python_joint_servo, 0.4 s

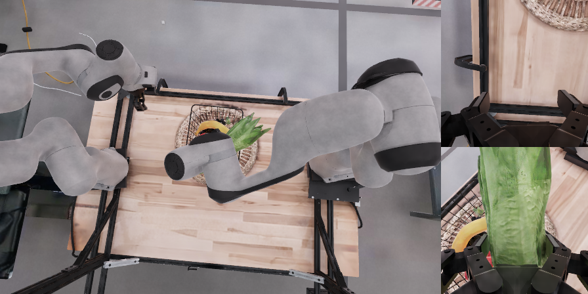R joints 0 8 6 -123 -17 104 115, 34 -20 226, 29 -40 -87, -85 -53 -4, 69. L joints 28 -30 32 -169 24 140 -4, 261 285 183, 0 0 -100, -100 2 0, 85. Camera -143 2 1130, 20 -1 -98, -4 -100 0
right.servo_j([-0.002, 0.132, 0.108, -2.145, -0.293, 1.808, 2.012])
right.gripper.move(0.069)
left.servo_j([0.493, -0.530, 0.554, -2.950, 0.417, 2.443, -0.078])
left.gripper.move(0.085)

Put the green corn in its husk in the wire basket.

right.servo_j([-0.025, 0.182, 0.088, -2.053, -0.296, 1.740, 1.948])
right.gripper.move(0.029)
